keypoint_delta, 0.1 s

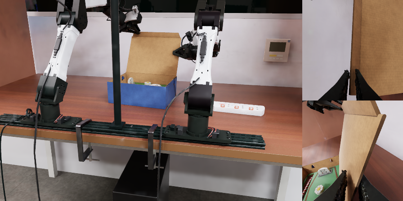R 119 166 1253, -88 12 46, 47 24 85, 13. L -67 72 1335, 72 56 41, -20 73 -65, 7. Camera 367, 0 31 95, 100 -1 0

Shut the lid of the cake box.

R499500499502501501497499494 L498502498501495506498506496
